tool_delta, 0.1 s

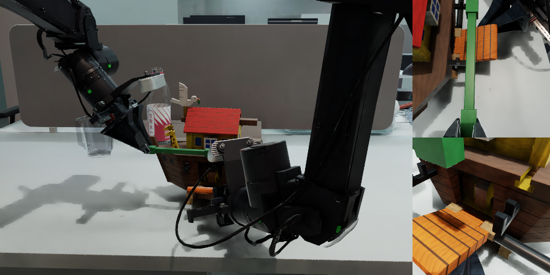R 26 271 587, -36 30 88, 92 -1 38, 0. L -108 184 624, 64 76 -13, -19 0 -98, 12. Camera 306, 0 26 96, 100 0 0

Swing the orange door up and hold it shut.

R519496503488508506500 L500500500500500500488
